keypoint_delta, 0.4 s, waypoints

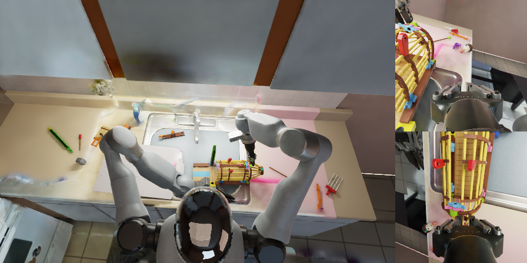R 296 1109 483, 26 93 -27, -5 29 95, 15. L 192 1170 311, 84 54 -6, 7 -22 -97, 13. Camera 1228, 1 85 52, 100 -1 0

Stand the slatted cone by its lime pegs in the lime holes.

R504474503500498496500501505 L499499500501499495501502503
